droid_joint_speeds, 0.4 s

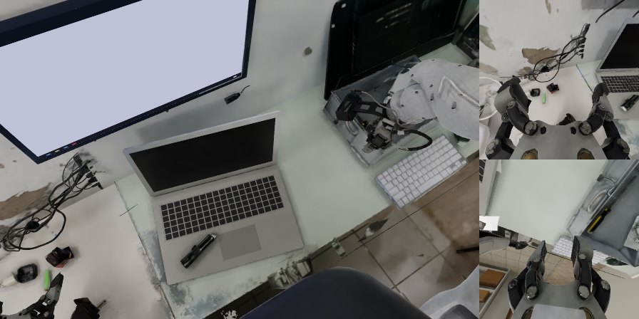R joints 76 -59 -113 -93 35 -36 35, 379 -492 163, 12 7 -99, 46 -89 0, 50. L joints 83 -84 -122 -127 50 -32 -62, 460 340 229, 93 -27 -24, -27 -96 1, 120. Camera 189 12 914, 38 -22 -90, -50 -86 0

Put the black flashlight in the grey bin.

[0.16, 0.00, 0.22, -0.38, -0.34, 0.05, -0.11, 0.53, 0.00, 0.00, 0.00, 0.00, 0.00, 0.00, 0.00, 0.00]
